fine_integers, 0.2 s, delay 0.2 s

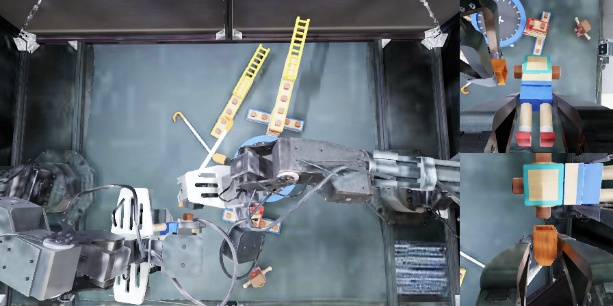R -21 68 318, -26 66 -71, 2 73 68, 21. L -74 99 342, 0 -32 -95, -100 0 -1, 30. Camera 0 -7 853, 11 1 -99, 0 -100 -1
-2088,6765,31839,1157,-26919,-10585,2076,-7388,9900,34243,20406,-20505,3439,2990

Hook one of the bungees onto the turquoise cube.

-3031,6602,31987,1182,-26911,-10629,0,-7389,9900,34244,20409,-20507,3437,0
